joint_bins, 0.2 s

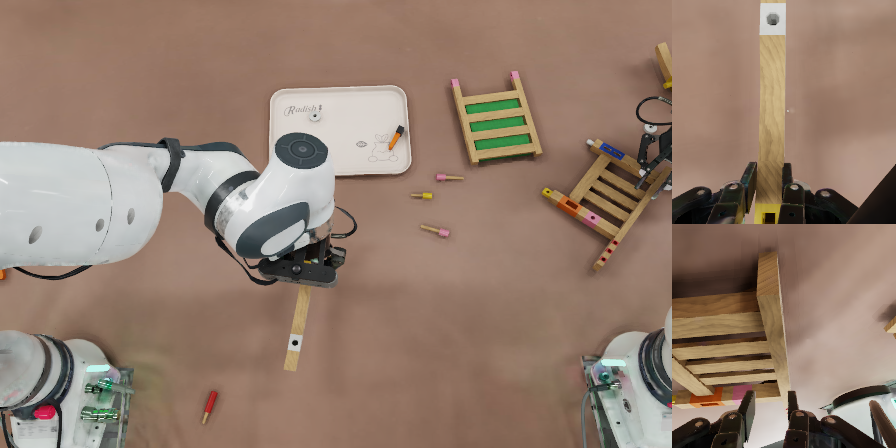R joints -14 23 -6 -126 15 103 19, 338 -589 75, -59 43 -68, -68 -72 15, 28. L joints -81 14 15 -133 -20 138 139, 179 78 88, -20 5 -98, 16 99 2, 21. Camera -82 7 1034, 35 2 -94, -1 -100 -2

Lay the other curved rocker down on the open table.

128 128 128 128 128 128 127 85 133 132 119 125 124 131 136 1
